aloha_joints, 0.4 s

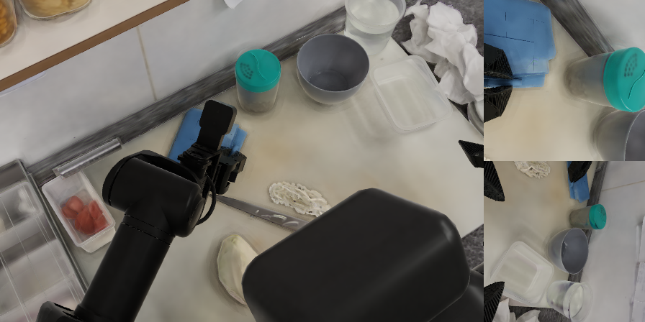R joints 35 -9 -59 -139 -4 42 73, 265 -454 190, 75 28 -60, 36 -93 3, 95. L joints -42 12 -56 -90 38 61 3, 485 -128 36, 38 -53 -76, -82 -58 -1, 9. Camera 27 129 1066, 38 -23 -90, -52 -85 0
[-0.726, 0.206, -0.981, -1.571, 0.669, 1.067, 0.045, 0.09, 0.614, -0.158, -1.036, -2.421, -0.067, 0.740, 1.266, 1.00]

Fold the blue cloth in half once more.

[-0.735, 0.203, -0.954, -1.611, 0.698, 1.127, 0.065, 0.00, 0.614, -0.158, -1.036, -2.421, -0.067, 0.740, 1.266, 1.00]
